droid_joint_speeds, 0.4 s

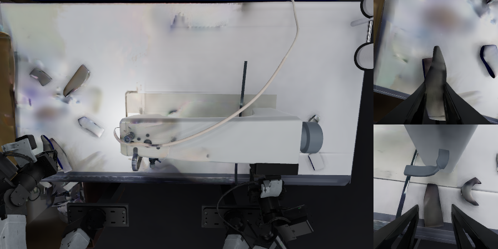R joints -56 52 14 -32 -36 -58, 170 -309 34, 64 8 -77, 13 -99 0, 58. L joints 31 80 44 -43 4 9, 227 354 58, 22 4 -98, 37 -93 4, 30. Camera 480 -88 857, -19 2 -98, 0 -100 -2

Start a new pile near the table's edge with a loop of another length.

[0.00, 0.00, 0.00, 0.00, 0.00, 0.00, 0.41, -0.01, -0.19, -0.20, 0.02, -0.03, -0.14, 0.72]
